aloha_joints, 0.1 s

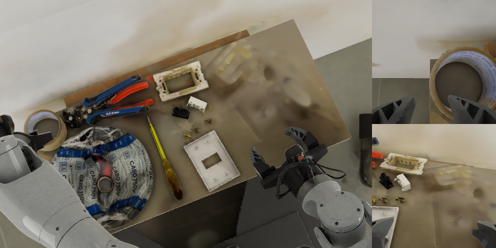R joints -137 -75 87 -107 8 3 -2, 261 -213 140, 81 11 -58, 15 -99 3, 79. L joints 70 -101 -125 -66 55 43 -37, 475 289 84, 41 0 -91, 1 -100 1, 30. Camera 119 40 1276, 21 -8 -97, -36 -93 0
[1.228, -1.765, -2.185, -1.151, 0.960, 0.755, -0.650, 0.39, -2.397, -1.316, 1.525, -1.875, 0.139, 0.051, -0.030, 1.00]

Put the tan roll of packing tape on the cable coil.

[1.183, -1.744, -2.215, -1.030, 0.935, 0.703, -0.584, 0.38, -2.397, -1.316, 1.525, -1.875, 0.139, 0.051, -0.030, 1.00]
